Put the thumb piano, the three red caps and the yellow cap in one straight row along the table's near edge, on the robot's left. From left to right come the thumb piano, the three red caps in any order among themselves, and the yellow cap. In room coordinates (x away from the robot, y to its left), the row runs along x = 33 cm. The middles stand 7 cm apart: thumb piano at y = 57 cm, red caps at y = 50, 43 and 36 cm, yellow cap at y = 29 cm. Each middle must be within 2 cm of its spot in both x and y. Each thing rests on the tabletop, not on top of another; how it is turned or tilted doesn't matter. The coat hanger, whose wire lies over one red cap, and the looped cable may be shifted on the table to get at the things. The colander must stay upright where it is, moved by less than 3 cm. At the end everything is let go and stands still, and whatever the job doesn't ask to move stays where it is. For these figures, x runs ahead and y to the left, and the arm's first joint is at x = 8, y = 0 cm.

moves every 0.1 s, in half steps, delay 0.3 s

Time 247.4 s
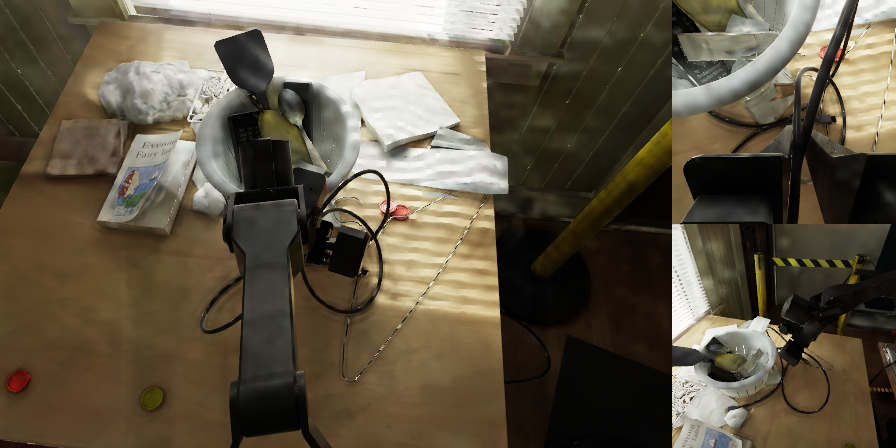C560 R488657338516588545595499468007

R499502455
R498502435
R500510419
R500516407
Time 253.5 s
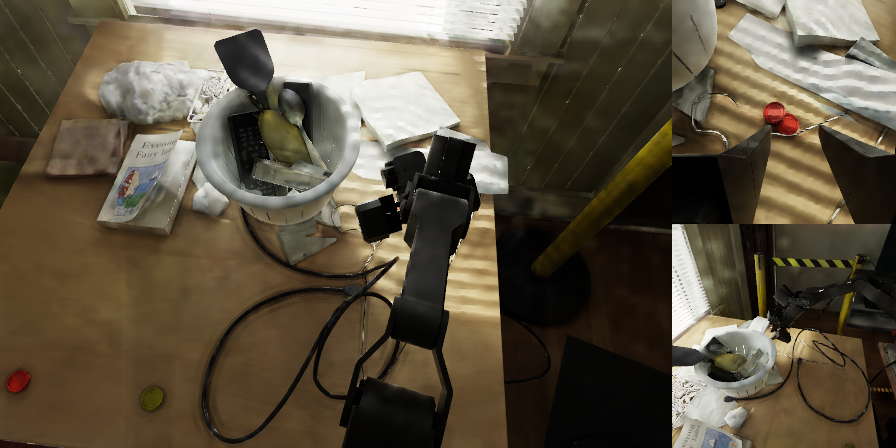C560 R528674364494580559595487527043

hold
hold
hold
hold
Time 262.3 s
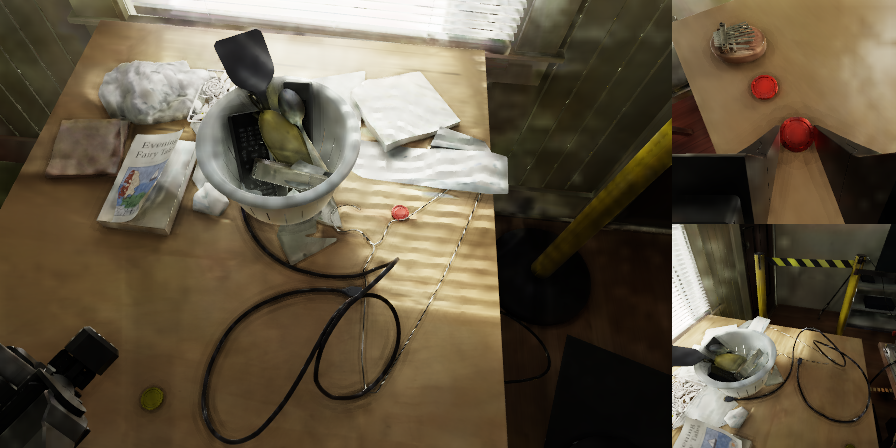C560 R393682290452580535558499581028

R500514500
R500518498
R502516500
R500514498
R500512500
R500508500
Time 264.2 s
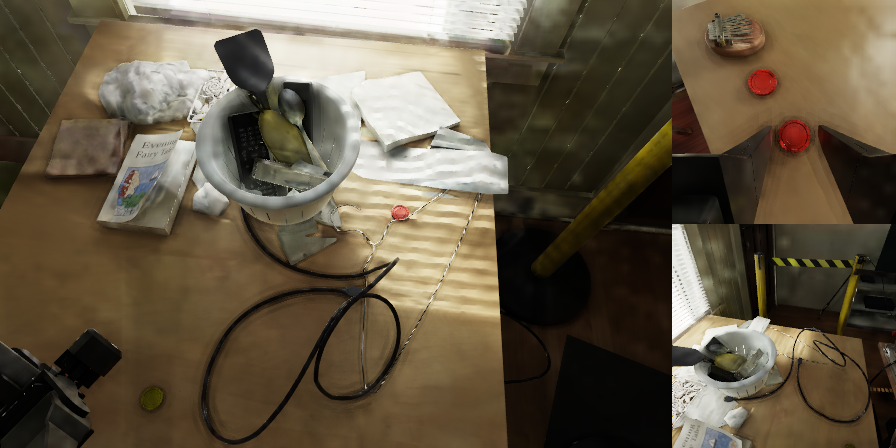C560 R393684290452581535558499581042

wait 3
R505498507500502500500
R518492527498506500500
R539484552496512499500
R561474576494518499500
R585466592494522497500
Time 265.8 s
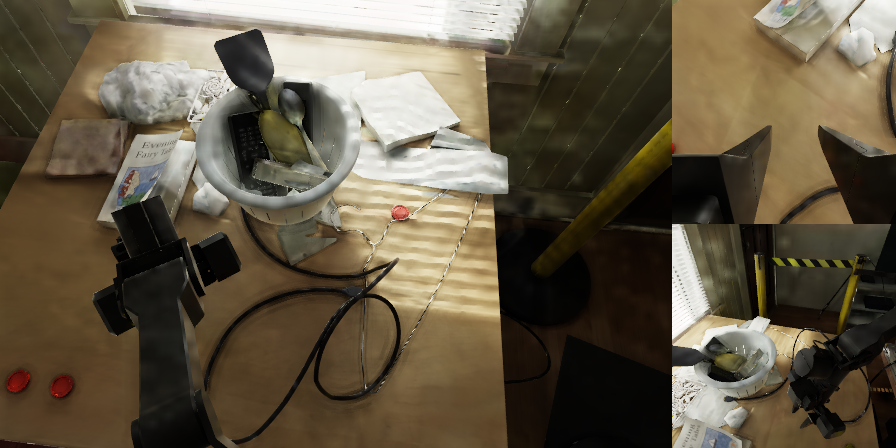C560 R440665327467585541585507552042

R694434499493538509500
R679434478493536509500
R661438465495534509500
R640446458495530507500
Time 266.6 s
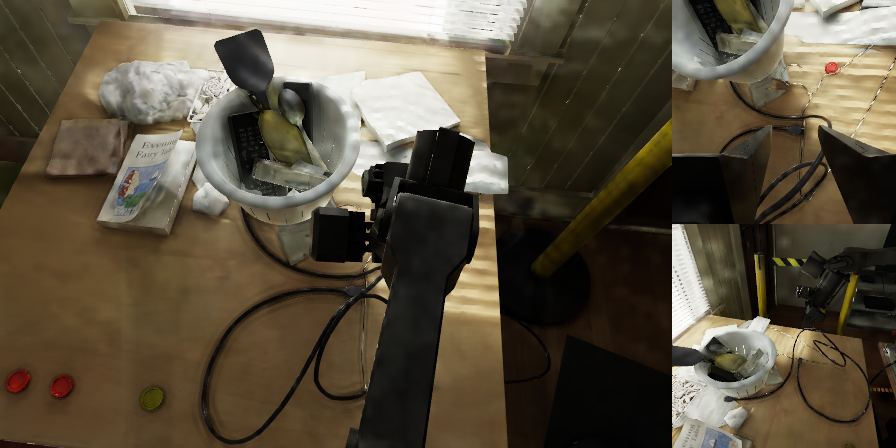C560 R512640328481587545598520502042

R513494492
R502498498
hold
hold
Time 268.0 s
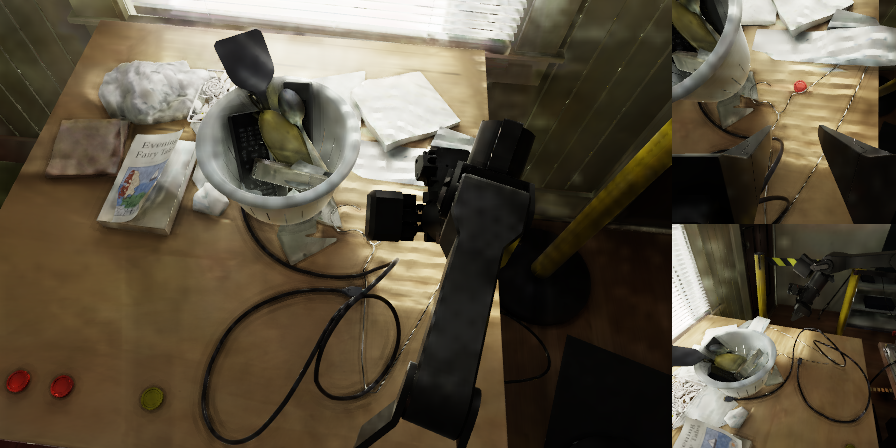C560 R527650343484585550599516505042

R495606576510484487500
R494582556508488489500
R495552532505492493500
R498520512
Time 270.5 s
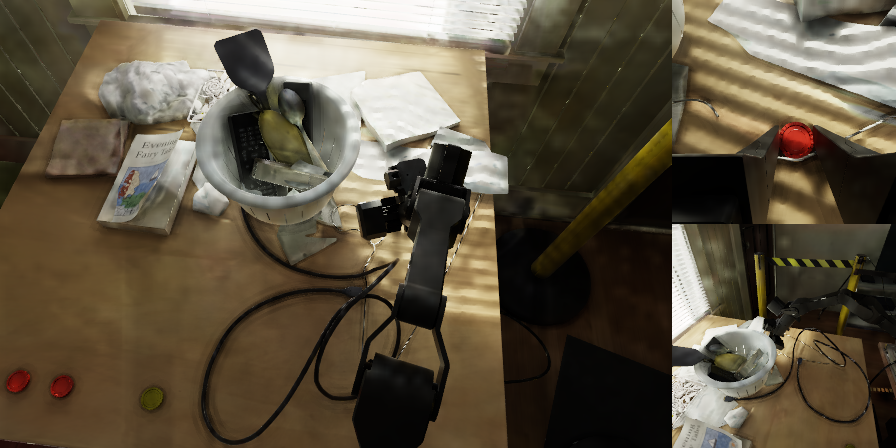C560 R527688370485582556597501525028

R496496514521502505495
R496498516508500503495
R494496513500500500505
R497488506490500497500
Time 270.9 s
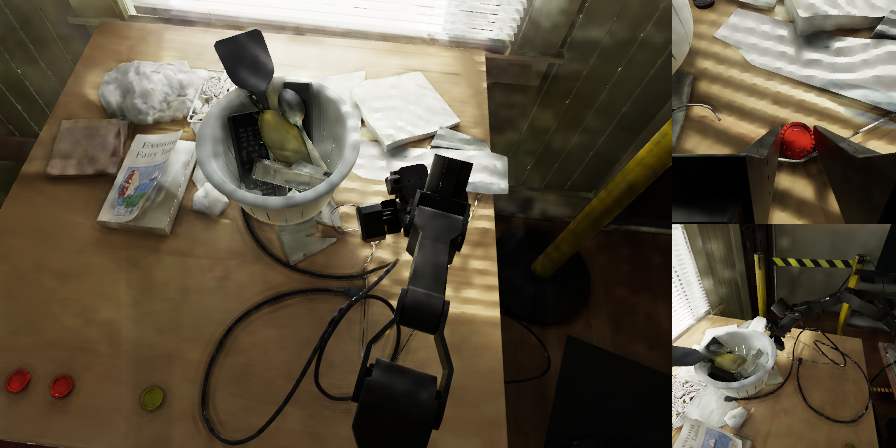C560 R527687371484574566597500523027

R500474500482500495500
R507470497486500498500
R516470500
R520476499
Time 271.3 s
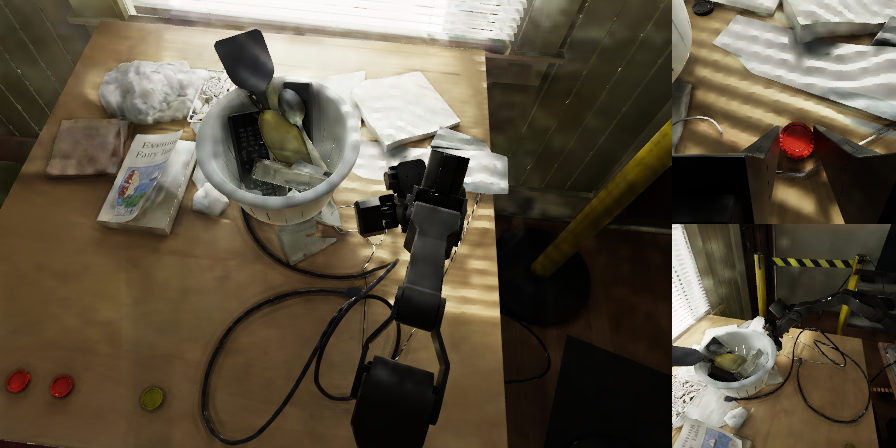C560 R526687372484576563597501523027

R516482498
R508488501
R500494502
R500494502
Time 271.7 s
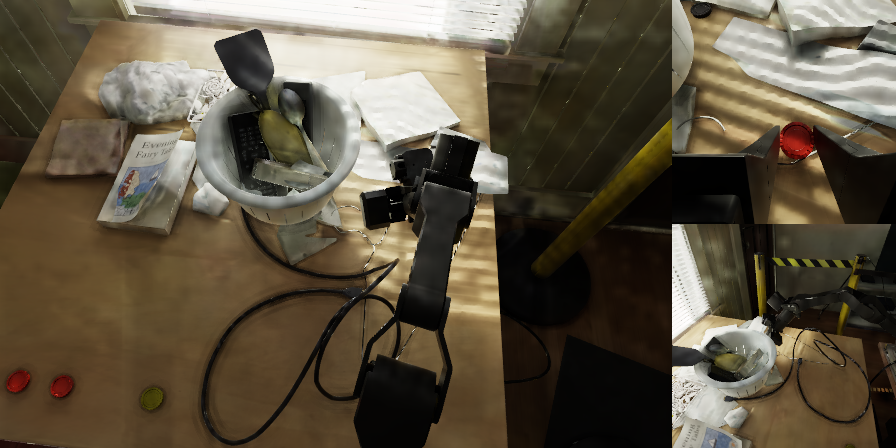C560 R528682372485579559597502522027

hold
hold
hold
hold
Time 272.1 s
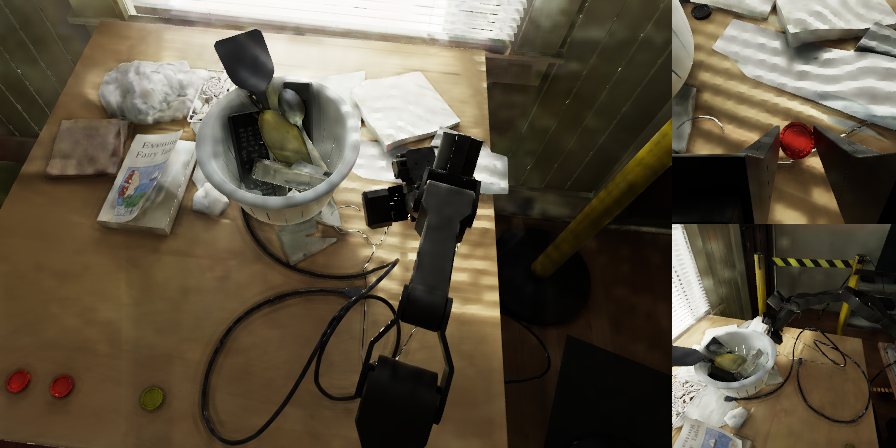C560 R529681372485579559597502523027

R499490496
R500470486500502500500
R499444469500504500500
R497418453500508500500
R496406435500510502500
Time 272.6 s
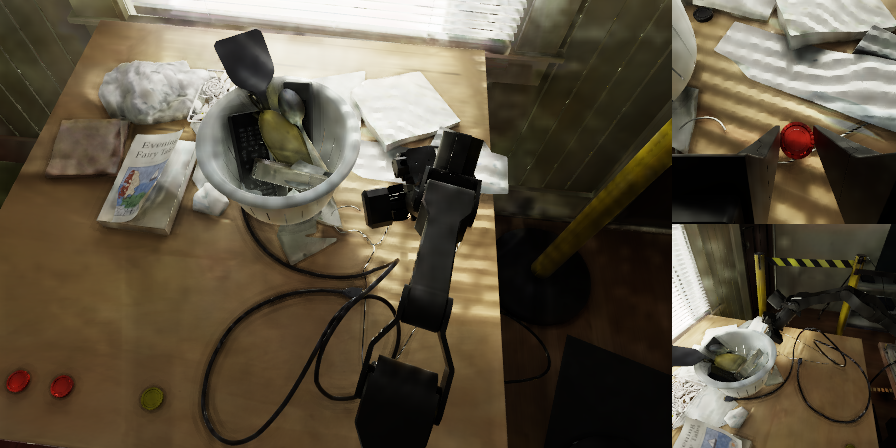C560 R529680371485579560597501523027

R492402420497510504500
R490402405497510504500
R485410399498510502500
R479422396500510502500
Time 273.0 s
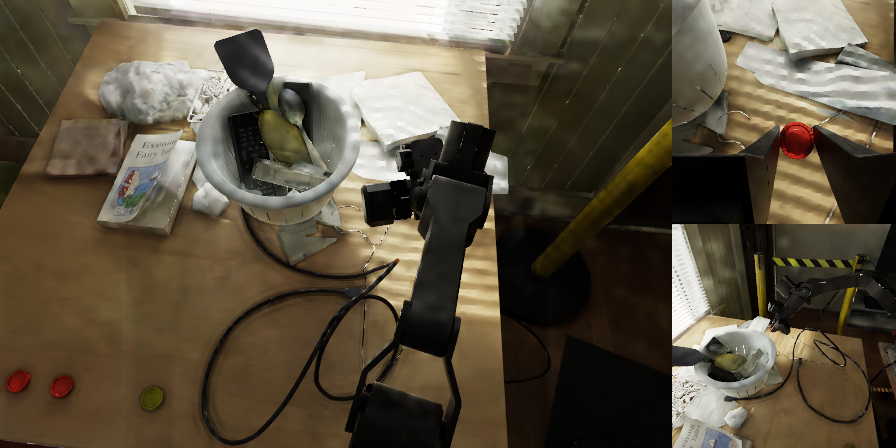C560 R528663361488579561598502518027

R481438400500510502500
R481456412498508502500
R484472431498506502500
R492484456
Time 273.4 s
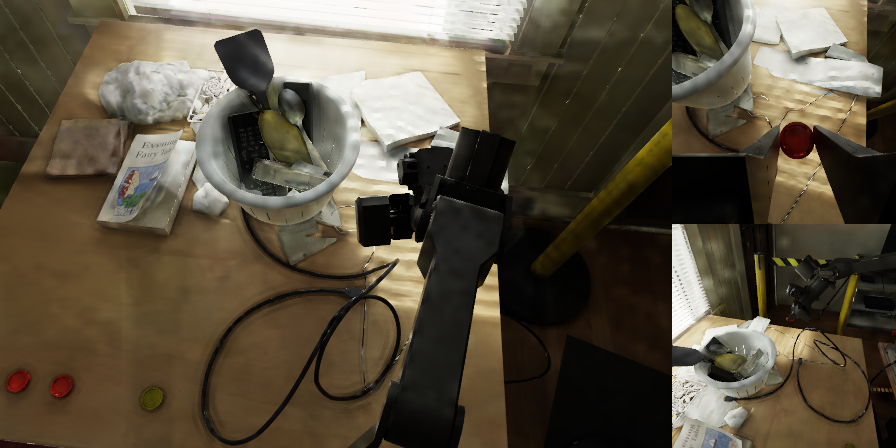C560 R525644342491579561599503511027

R497496481
hold
hold
hold
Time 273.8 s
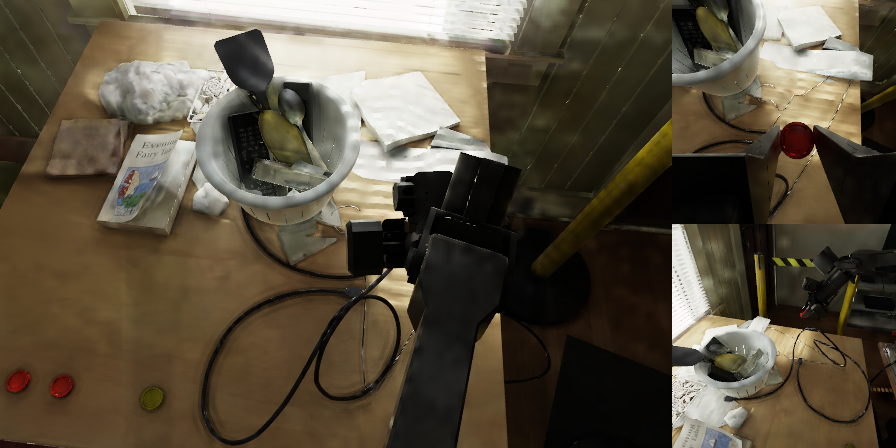C560 R523638330492579561600504508027

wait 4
R491504503
R470512510500496500500
R436524521500488500500
R405538526498482498500
R375548526498478498500
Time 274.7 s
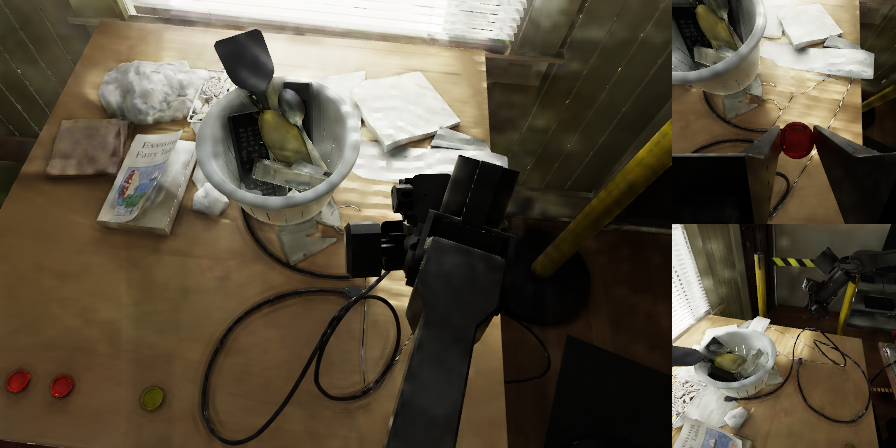C560 R521639330492579561600504508027

R350556518500474498500
R331562507500470500500
R315568491500468498500
R306570469500466498500
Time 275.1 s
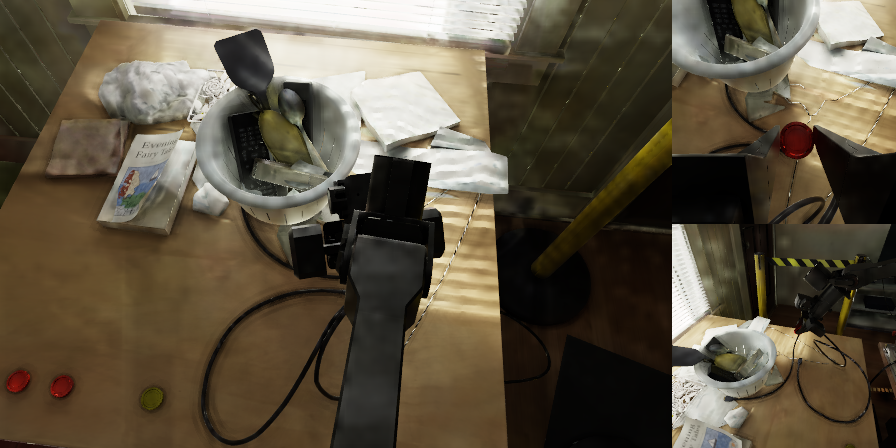C560 R501647334485580559598503521027

R304572446502466498500
R311570427502466498500
R323566411502466500500
R341562397502466500500
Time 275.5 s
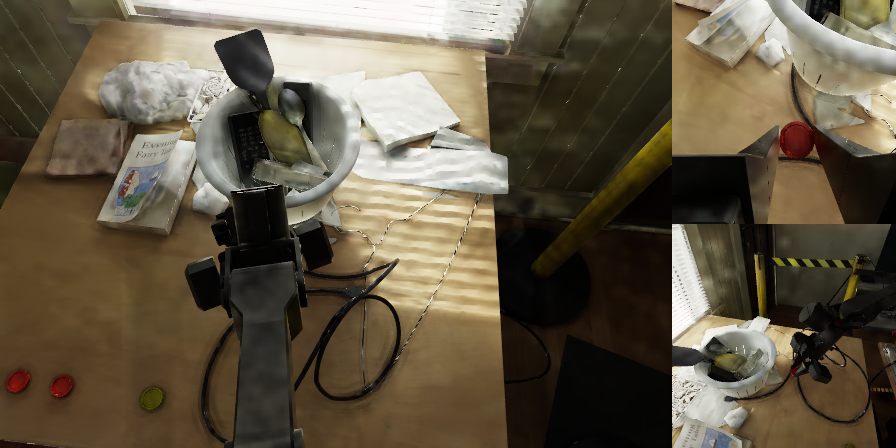C560 R463661330473580554590501543027

R365556391502470500500
R385548390502472500500
R408542399502476500500
R432532415502480500500
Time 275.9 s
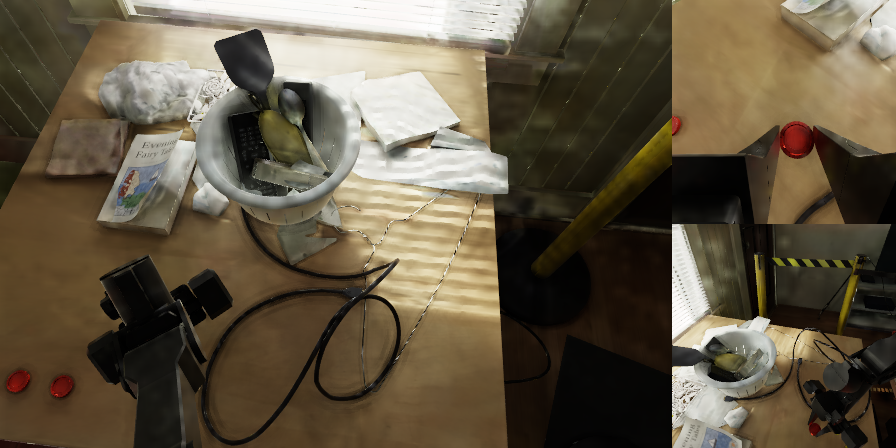C560 R429674311461579547577501563027

R453524434502486500500
R475512462500492500500
R490506484
hold
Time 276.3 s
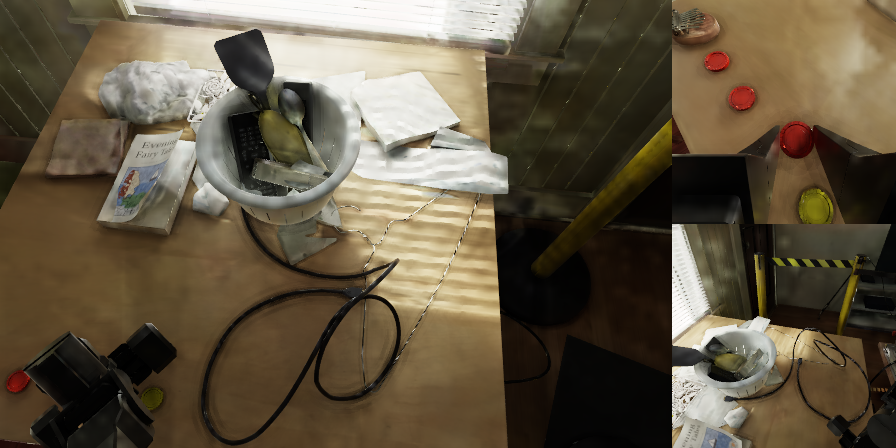C560 R412681292454578541566499575027

hold
hold
hold
R500508500
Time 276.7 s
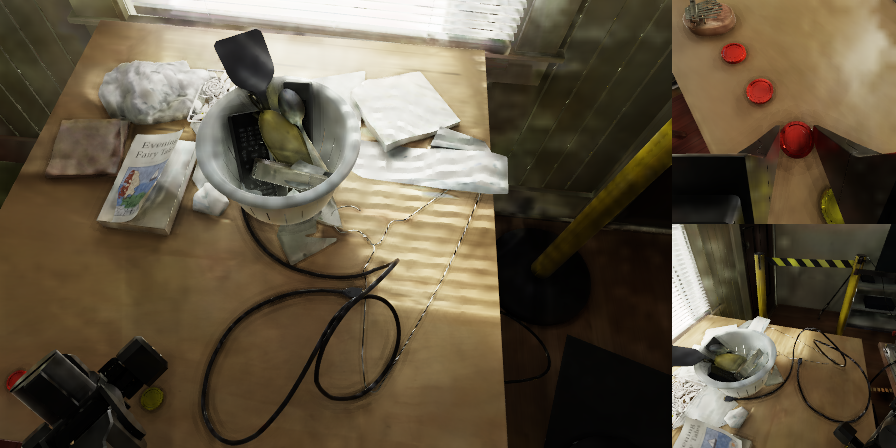C560 R410683289453579540564499576027

R500514500
R500518498
R500514500
R500512500
R500512500
R500508500
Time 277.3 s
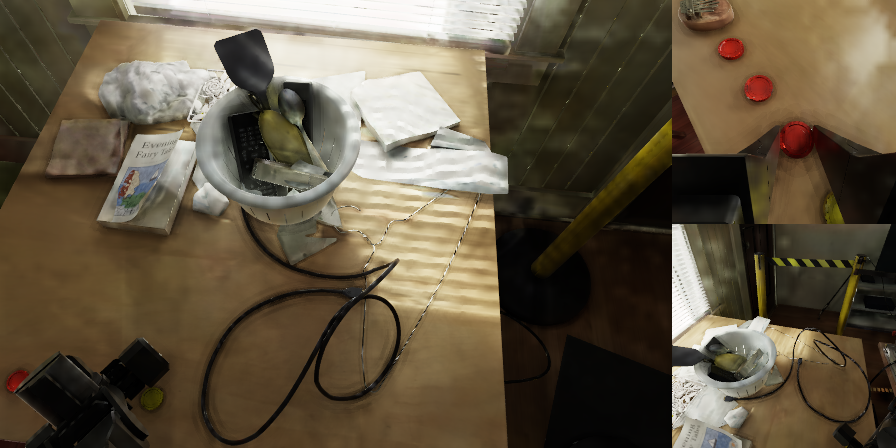C560 R410685289453579540564499576027

R500504500500500500515
R500502500500500500515
R502502498500500500508
hold
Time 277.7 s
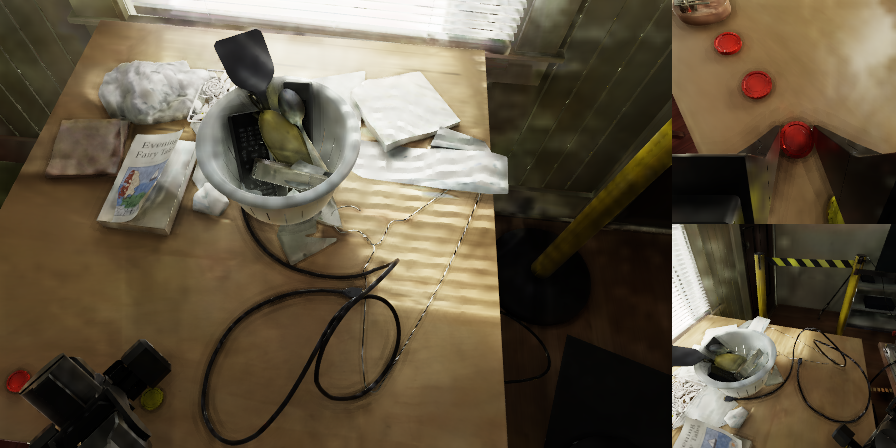C560 R410687289453579540564499576030

hold
hold
hold
R500488500
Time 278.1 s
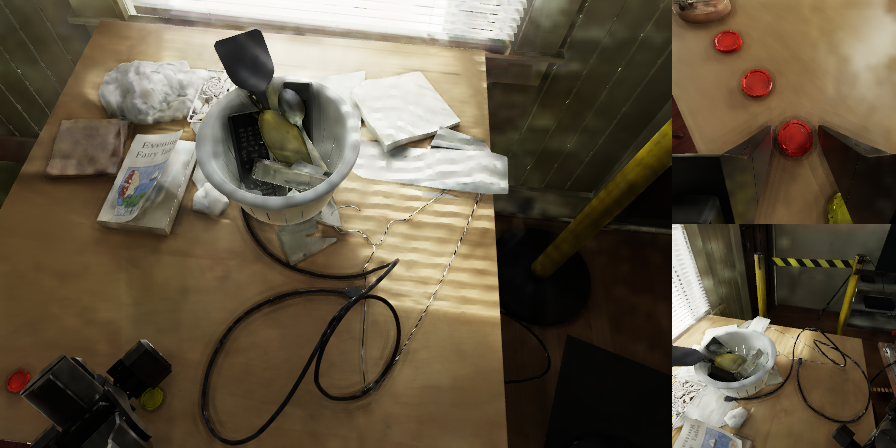C560 R410687289453579540564499576041

R500476500
R498468502
R498476500
R500490500
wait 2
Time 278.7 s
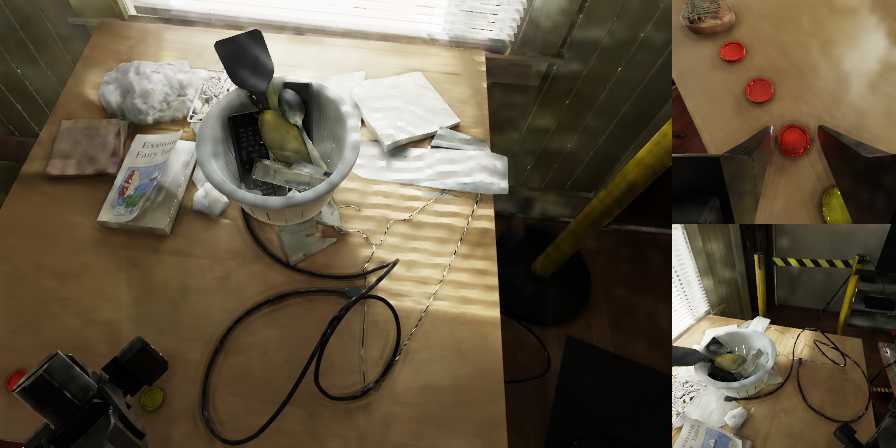C560 R410683289453579540564499576041

hold
R498492502
R493478503
R485458504498498498500
R483436504497498495500
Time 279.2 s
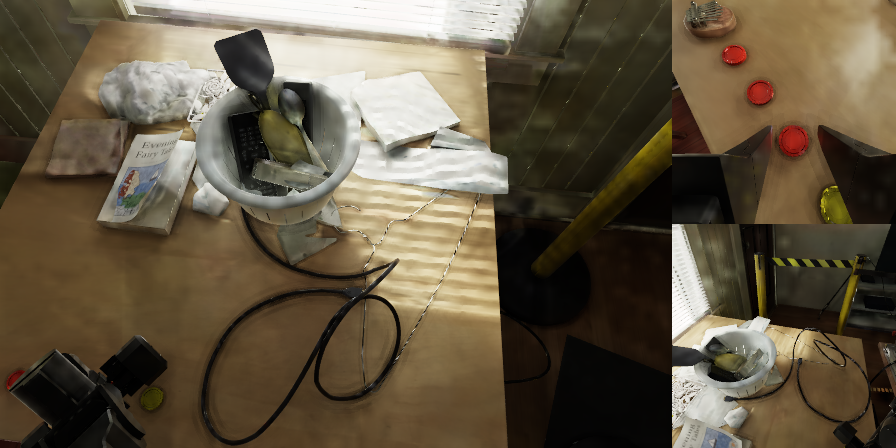C560 R410682289453579540565500576041

R486422502495498493500
R490414499495498493500
R495414491497496495500
R498418490497498495500
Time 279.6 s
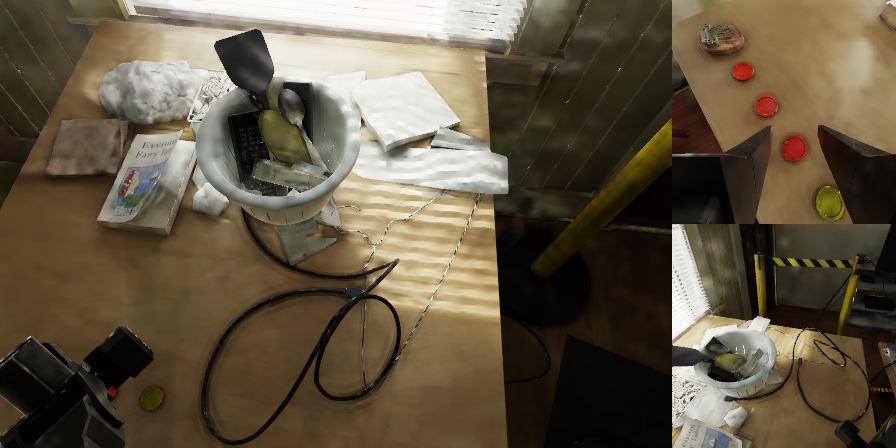C560 R408673290454580538564500577041

R502436488
R503458492
R503484496
hold
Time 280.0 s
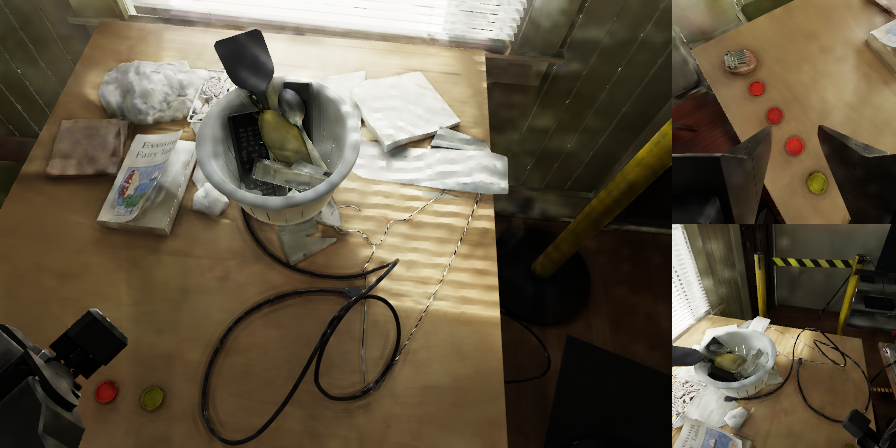C560 R407656288457583535563500578041

hold
hold
hold
hold
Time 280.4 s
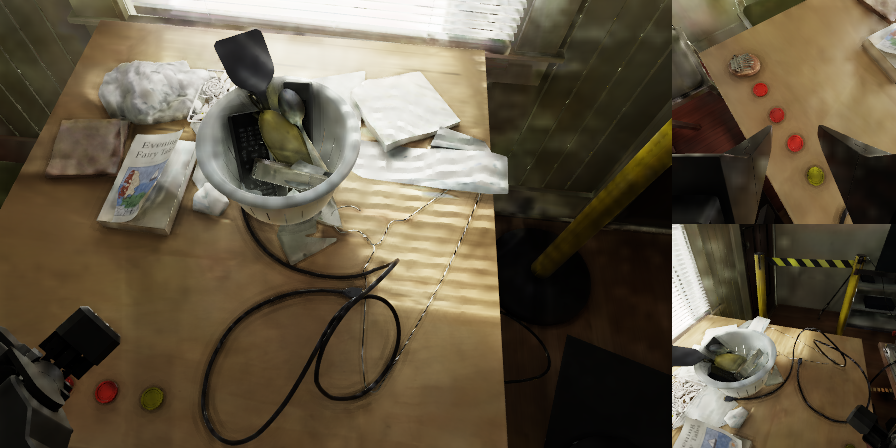C560 R407653287457583535563500578041

hold
hold
hold
hold
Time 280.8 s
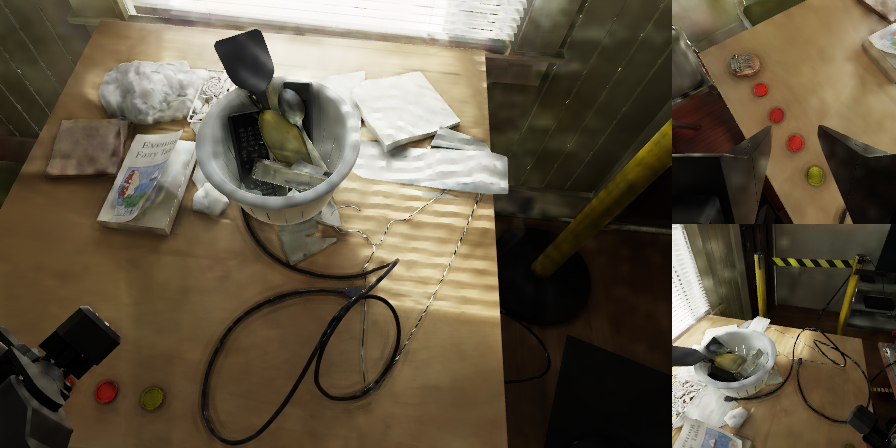C560 R407653288457583535563500578041

hold
hold
hold
hold
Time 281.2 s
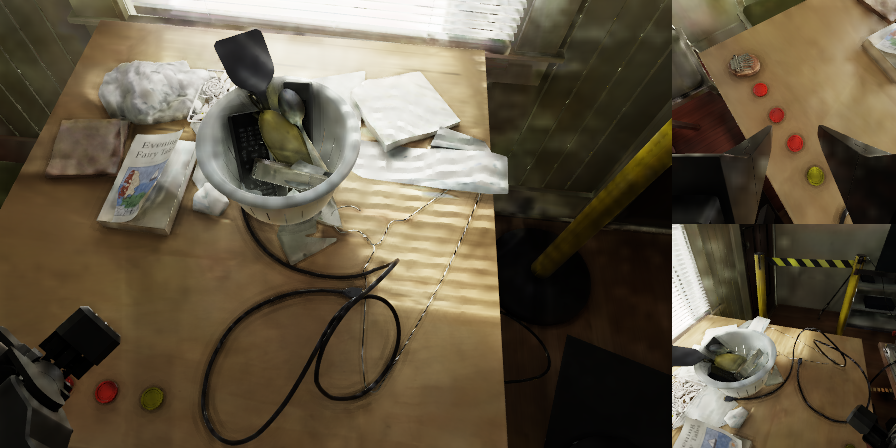C560 R407653288457583535563499578041

hold
hold
hold
hold
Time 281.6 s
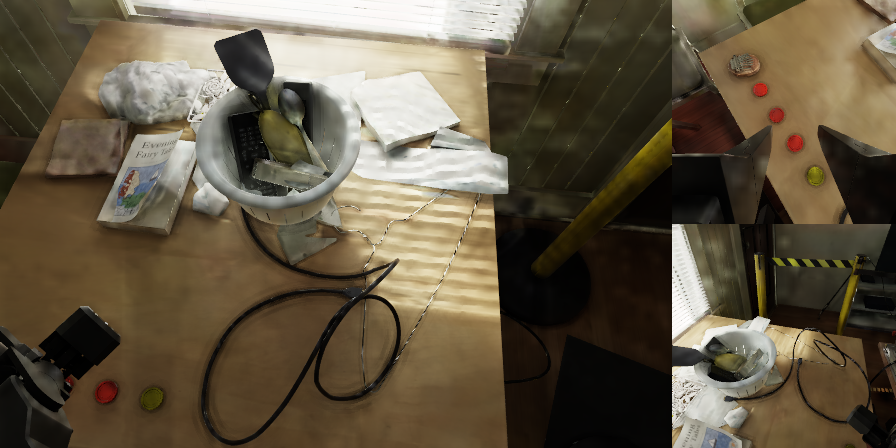C560 R407653288457583535563499578041

done
